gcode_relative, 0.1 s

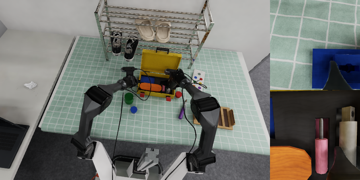R 440 -153 30, 23 -1 -97, -4 -100 0, 20. L 464 120 24, 56 8 -82, 12 -99 -2, 36. Camera -117 40 910, 50 3 -87, 11 -99 3

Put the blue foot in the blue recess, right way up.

T1 G91 G1 X0.0 Y0.0 Z0.0 A0.0 B0.0 C0.0 S32.1
T2 G91 G1 X1.3 Y-0.2 Z8.8 A-0.6 B-0.8 C-0.1 S0.0
